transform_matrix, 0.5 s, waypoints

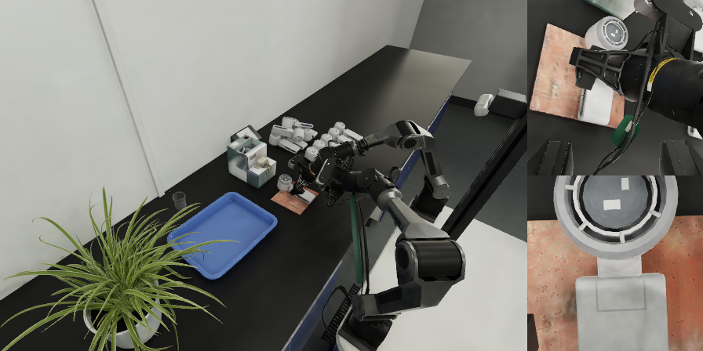R 436 -32 53, 49 3 -87, 7 -100 1, 69. L 281 60 225, 71 -35 -61, 7 -83 56, 40. Camera 0 741 842, 48 -60 -64, -78 -62 0
right matrix: 0.866 0.068 0.495 0.436 0.062 -0.998 0.028 -0.032 0.496 0.006 -0.868 0.053; gripper: 0.069
left matrix: 0.698 0.072 0.713 0.281 0.442 -0.826 -0.350 0.060 0.564 0.560 -0.608 0.225; gripper: 0.040

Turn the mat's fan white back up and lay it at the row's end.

right matrix: 0.863 0.064 0.502 0.454 0.058 -0.998 0.028 -0.031 0.503 0.005 -0.864 0.033; gripper: 0.066
left matrix: 0.697 0.073 0.713 0.281 0.443 -0.826 -0.349 0.060 0.563 0.559 -0.608 0.225; gripper: 0.039
